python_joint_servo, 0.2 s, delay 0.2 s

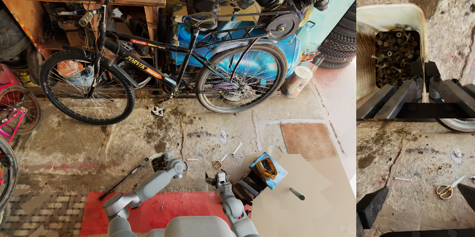R joints -90 65 21 115 22 -27 8, 418 -200 227, 80 15 -59, 17 -98 -2, 101. L joints 32 -72 31 -81 -96 17 -79, 504 98 134, 37 21 -90, 32 -94 -9, 3. Camera 72 56 1521, 49 -3 -87, -2 -100 2
right.servo_j([-1.575, 1.141, 0.362, 2.013, 0.393, -0.469, 0.146])
right.gripper.move(0.101)
left.servo_j([0.551, -1.248, 0.537, -1.407, -1.683, 0.304, -1.380])
left.gripper.move(0.003)

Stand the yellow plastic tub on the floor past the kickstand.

left.servo_j([0.546, -1.162, 0.504, -1.447, -1.715, 0.350, -1.353])
left.gripper.move(0.000)
